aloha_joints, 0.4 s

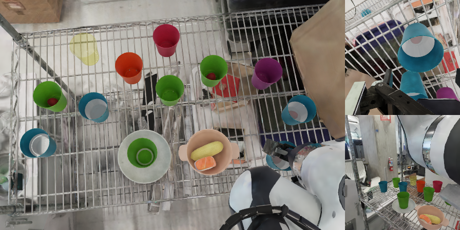R joints -19 36 -6 -115 13 169 -10, 611 -294 119, 28 -13 -95, 43 90 0, 89. Camera 531 -2 855, 25 -2 -97, -8 -100 0
[-0.326, 0.627, -0.104, -2.006, 0.227, 2.944, -0.174, 1.00]

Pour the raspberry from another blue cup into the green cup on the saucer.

[-0.342, 0.702, -0.083, -1.982, 0.241, 2.996, -0.188, 1.00]
